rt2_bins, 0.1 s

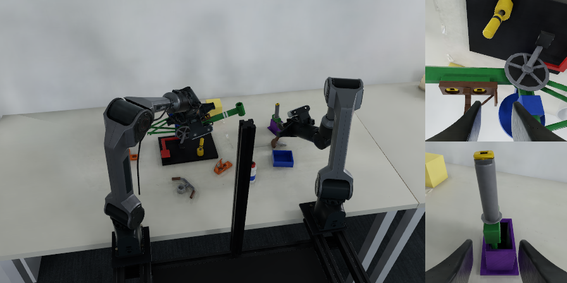R 421 -293 69, 87 32 -37, 34 -94 -1, 39. L 358 70 177, 61 -11 -79, -13 97 -23, 26. Camera -688 184 1000, 74 -13 -66, -16 -99 2

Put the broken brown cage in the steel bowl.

0 128 128 128 128 128 128 153 130 129 128 126 126 126 189
